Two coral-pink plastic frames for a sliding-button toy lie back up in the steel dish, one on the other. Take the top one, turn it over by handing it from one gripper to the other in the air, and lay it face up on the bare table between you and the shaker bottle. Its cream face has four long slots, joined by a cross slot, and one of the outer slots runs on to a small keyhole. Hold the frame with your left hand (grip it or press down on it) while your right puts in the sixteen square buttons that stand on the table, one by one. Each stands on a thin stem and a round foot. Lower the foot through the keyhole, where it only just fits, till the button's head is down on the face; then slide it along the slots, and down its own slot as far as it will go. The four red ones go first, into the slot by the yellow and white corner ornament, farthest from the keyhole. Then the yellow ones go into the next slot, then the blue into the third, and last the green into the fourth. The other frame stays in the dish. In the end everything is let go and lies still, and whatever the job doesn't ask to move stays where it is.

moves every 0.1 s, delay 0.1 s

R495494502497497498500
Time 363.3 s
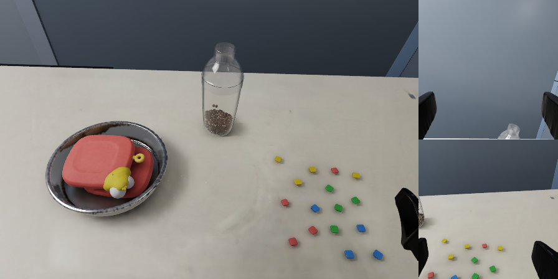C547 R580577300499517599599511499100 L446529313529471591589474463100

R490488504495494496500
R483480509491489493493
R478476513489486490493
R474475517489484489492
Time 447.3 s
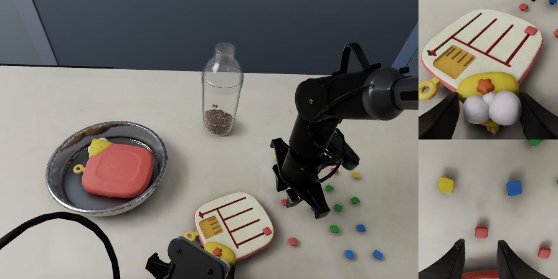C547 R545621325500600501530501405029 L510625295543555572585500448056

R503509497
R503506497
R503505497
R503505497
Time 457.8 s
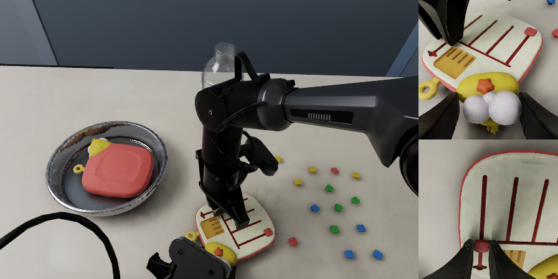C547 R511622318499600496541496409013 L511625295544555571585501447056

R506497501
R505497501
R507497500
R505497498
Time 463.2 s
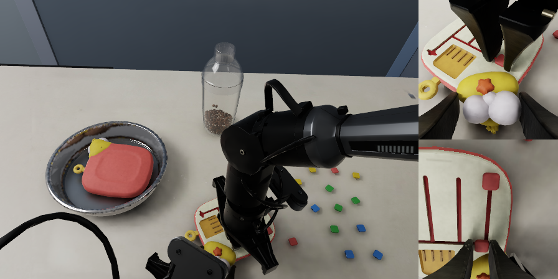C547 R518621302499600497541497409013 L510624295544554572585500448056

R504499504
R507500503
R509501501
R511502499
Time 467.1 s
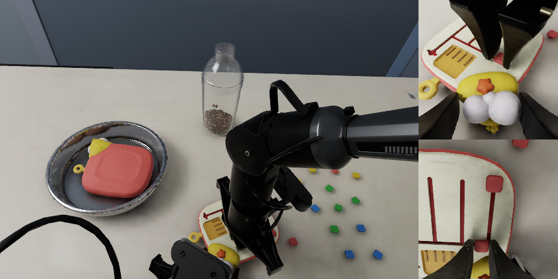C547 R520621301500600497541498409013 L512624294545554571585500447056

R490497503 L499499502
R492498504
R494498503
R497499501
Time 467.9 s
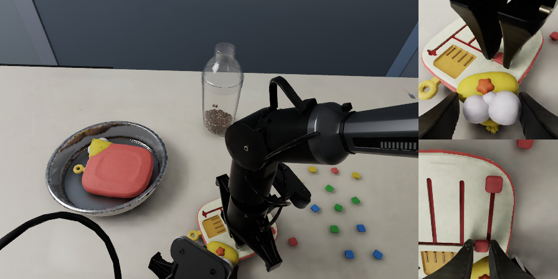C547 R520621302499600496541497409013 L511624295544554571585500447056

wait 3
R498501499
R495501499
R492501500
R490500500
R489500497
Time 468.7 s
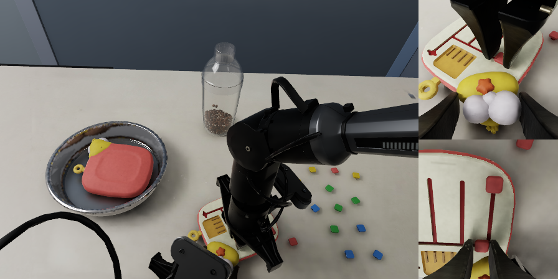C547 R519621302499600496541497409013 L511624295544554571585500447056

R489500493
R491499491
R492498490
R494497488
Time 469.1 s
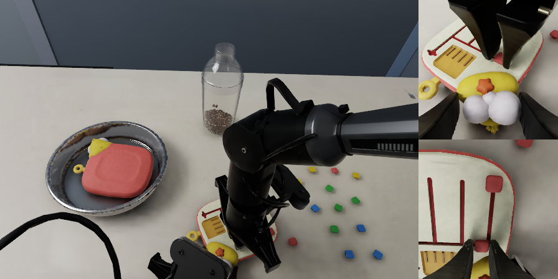C547 R519621301500600496541497409013 L511625295544554571585500447056

R495496487
R494496491
R493496496
R491497499
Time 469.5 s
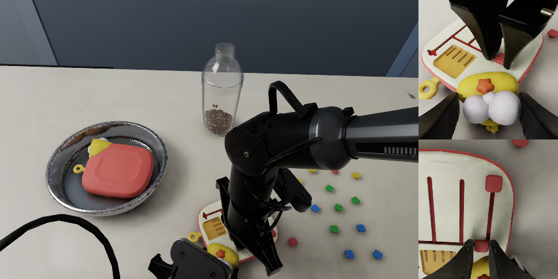C547 R520621301500600497541498409013 L511624294545554571584500446056

R490497502
R492497503
R494498503
R497499501
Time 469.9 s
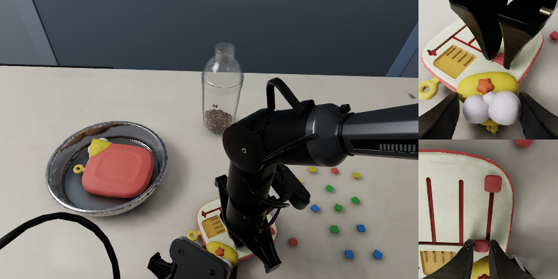C547 R519620302500600497541497409013 L511624295544554572585500447056

R500501499 L501501499
R502502498 L501501498
R502502497 L501501498
R501501498
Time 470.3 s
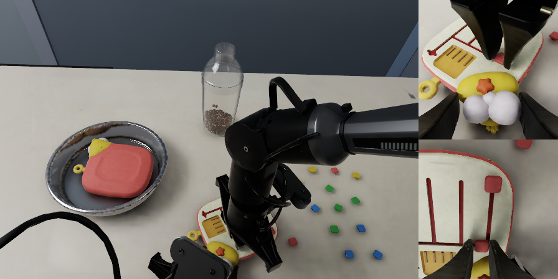C547 R520621302499600496541497409013 L511624295544554571585500447056

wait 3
R497501499
R494501499
R492501500
R490500500
R491500497
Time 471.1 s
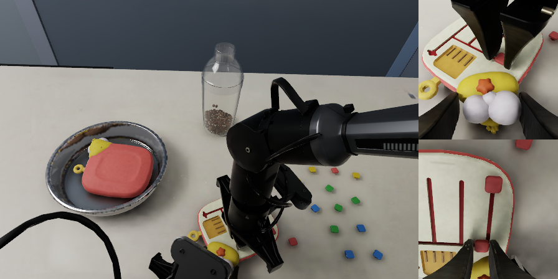C547 R520621302499600496542497409013 L511624295544554571585499447056

R492499493
R494497491
R496497489
R495497494
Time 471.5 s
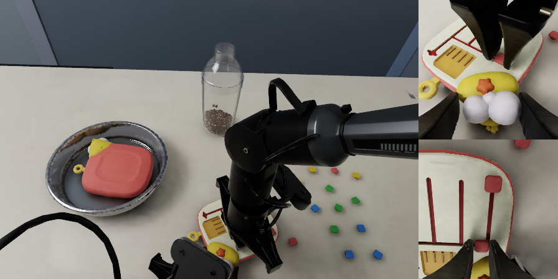C547 R520621301500600496541497409013 L512624294545554571585500447056

R493497499
R491497502 L499500502
R490497505 L499500502
R493498505
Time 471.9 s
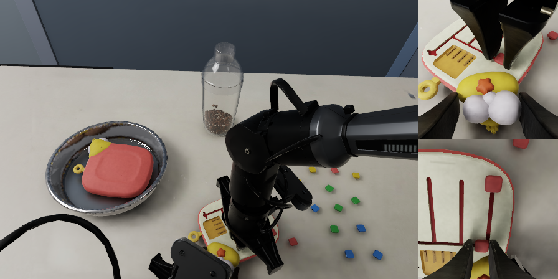C547 R520620302500600496541497409013 L511624295545554572585500447056

R495499505
R498500503
R501501501 L501501498
R503503500 L501501498
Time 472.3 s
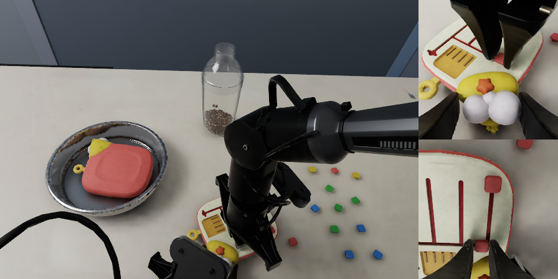C547 R519620302499600496541497409013 L511624295544554572585500448056

R503503500 L501501498
R502502501
R502501501
R502501501
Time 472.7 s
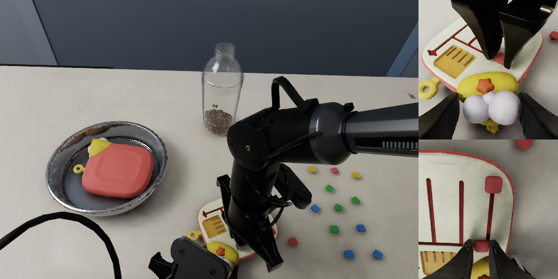C547 R520621302499600496541497409013 L511624295545554571585500447056

R502501501
R502501501
R502501501
R501501501
R501501501
R501501501
R501501501
R502501501
R502501501
R501501501
R498502501
R496503501
R494502500
R493502500
R491502500
R490502500
R491501500
R492501500
R492501499500500501514
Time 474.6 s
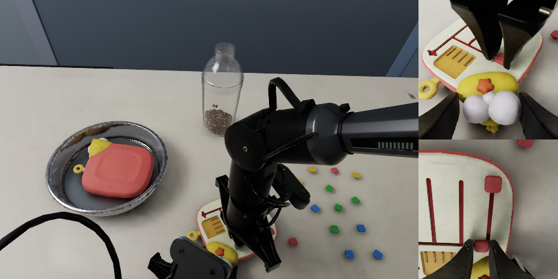C547 R519621302499600496541497409013 L511625295544554571585500447056

R492501499500500501512
R492501499500500501509
R488499498 L503498499
R488499497499501503500 L504498499
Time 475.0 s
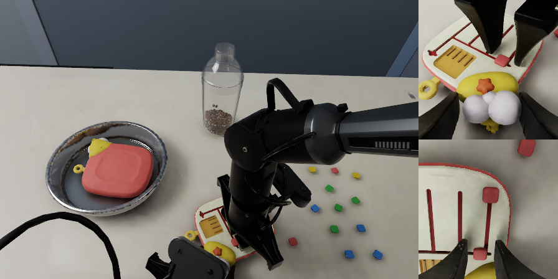C547 R520621303501600497542496409023 L510625295543555572585501448056

R490499497499501503500 L503499500
R492496497 L502499500
R494493497 L502499499
R496491498 L502499499
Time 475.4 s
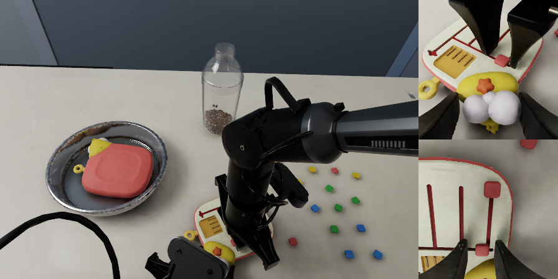C547 R519621303500600496541496409023 L510625295543555572585501448056

R498489499 L502499499
R498490499
R498491500
R498492500
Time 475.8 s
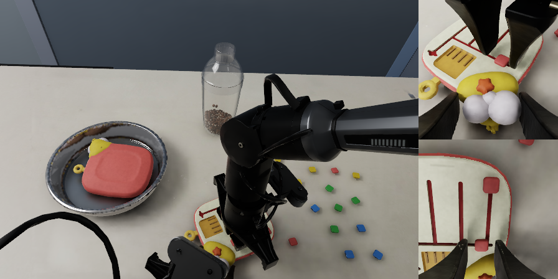C547 R519620302500600495541495409023 L510625295543555572585501448056

R498492500
R498493500
R498493500
R499494500
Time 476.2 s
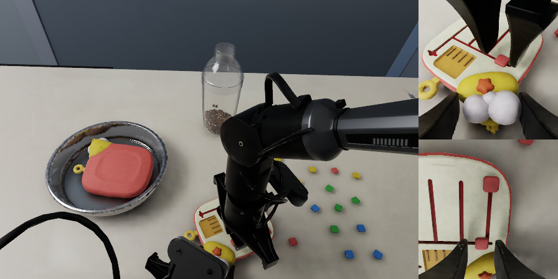C547 R518620302500600495541495409023 L510625295543555572585501448056

R499497500
hold
hold
hold
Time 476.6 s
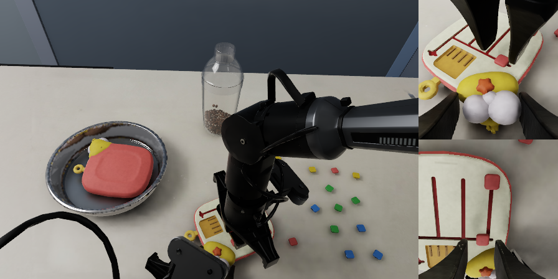C547 R518619302499600496541496409023 L510625295543555572585501448056

R499502499502500500505
R498504498503501500505
R498505498
R500508499
R501510501
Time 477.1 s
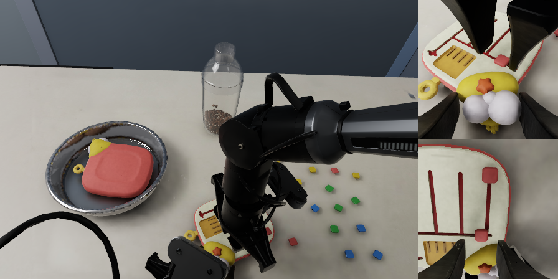C547 R517619301499600497540498408028 L510625295543555572585501448056

R502509501
R502508501
R503507500
R503507500
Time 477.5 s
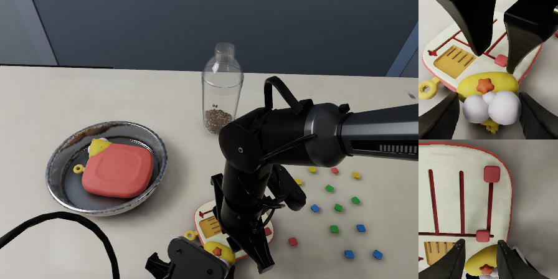C547 R517619301498600498539499408028 L510625295543555572585501448056

R503507500
R503507500
R503506500
R502504500
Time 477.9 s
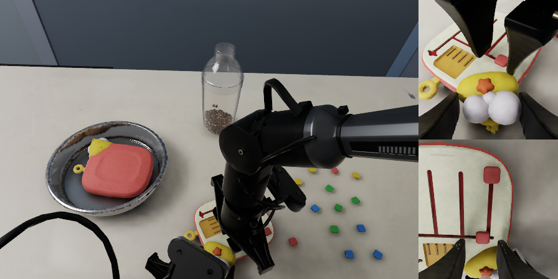C547 R517620301498600498540499408028 L510625295543555572585501448056

R501502501
hold
hold
hold
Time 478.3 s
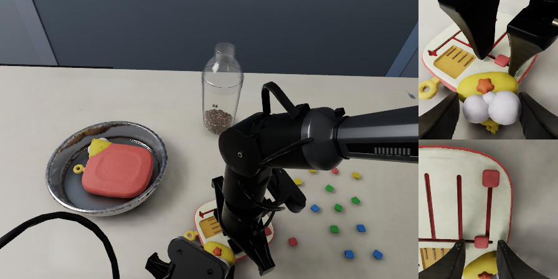C547 R517621301499600498540499408028 L510625295543555572585501448056

hold
R500500500
R501501500
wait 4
R501500500500500499472
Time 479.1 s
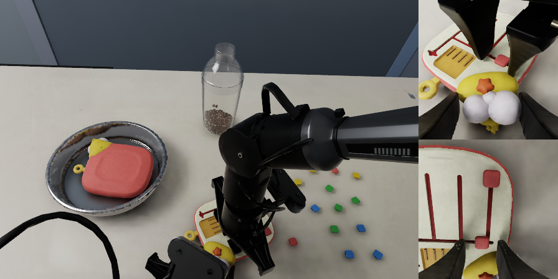C547 R517621301499600498540499408028 L510625295543555572585501448056

R501500500500500499472
R501500500500500499486
R500500499500500500488
R500500500500500500488
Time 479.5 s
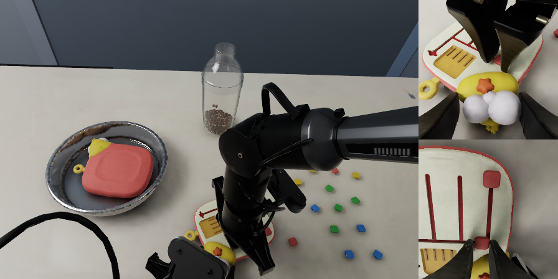C547 R517621302499600498540499408013 L510625295543555572585501448056

R500500500500500499488
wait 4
R501498495498500501490
R502497490497499501490
R503496488497500501490
R505496487
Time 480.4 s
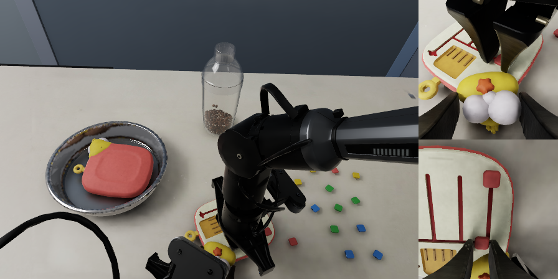C547 R518621301500600498540499408013 L510625295543555572585501448056

R503496493
R500496499
R498496504
R496496506
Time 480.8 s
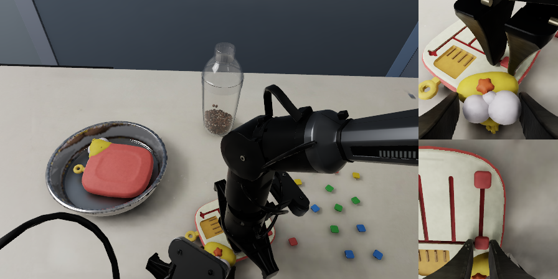C547 R518621300500600497540497408013 L510625295543555572585501448056

R496497505
R499498505
R501498505
R504498503
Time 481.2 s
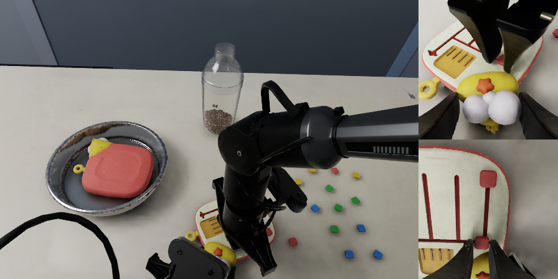C547 R518621301500600496540496409013 L510625295543555572585501448056

R507499502
R509500501
R508500502
R506499503
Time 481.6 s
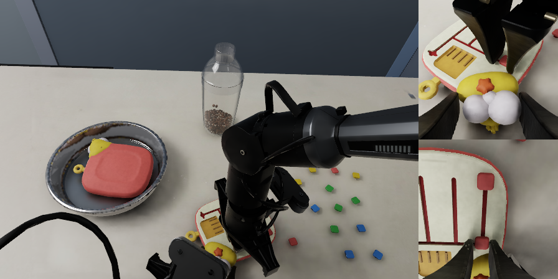C547 R519621301500600495540495408013 L510625295544555571585501448056

R503498502
R503498502
R502498502
R502498502
R501498502
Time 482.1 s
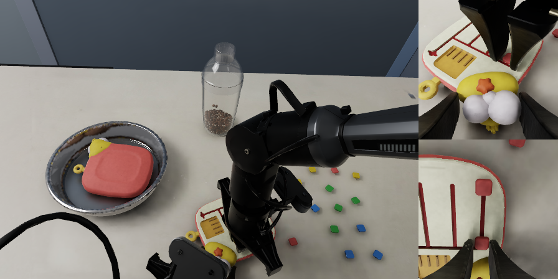C547 R520621301500600495540495408013 L510625295544555571585501448056

R500498502
R499499501
R499499501
hold
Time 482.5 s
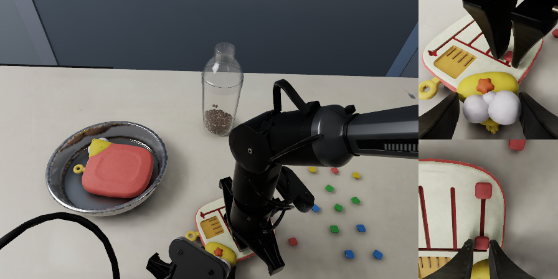C547 R521621301499600495540496408013 L510625295544555571585501448056

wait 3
R506500502
R512501504
R522502508
R528502511
R524502510
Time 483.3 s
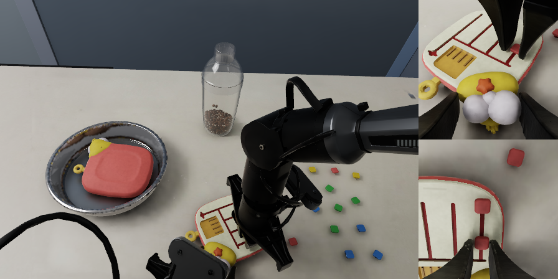C547 R526621303498600496539497408013 L510625295544555572585501448056

R517501507
R510501504
R507501502
R505501501
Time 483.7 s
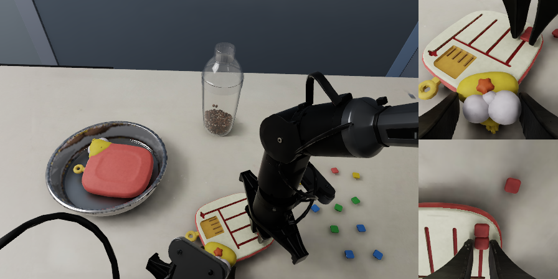C547 R530621305498600496540497408013 L510625295544555572585501448056

R502501500
R501501501500500499514
R501500501500500499510
R501496501500500499507
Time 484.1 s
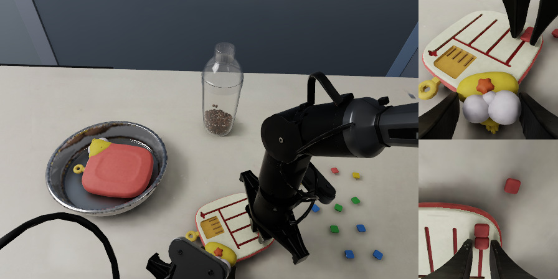C547 R530621305498600496540497409022 L510625295544555571585501447056

R501491501
R509492500501503499500
R517495500501506499500
R527500498501510498505
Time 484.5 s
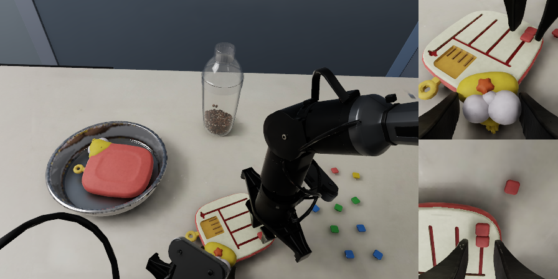C547 R532619305498600497539498408022 L510625295544555571585501447056

R531503497501511498505
R528503498502510498500
R523503499502508499500
R518502500502507499500
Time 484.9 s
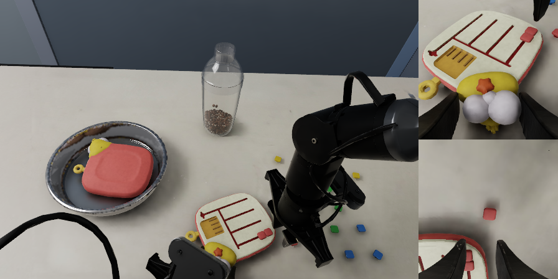C547 R541620304499600498529499404026 L510625295544555571585501447056

R515502500502506499500
R511501500501505499500
R507504500501503499500
R504507500
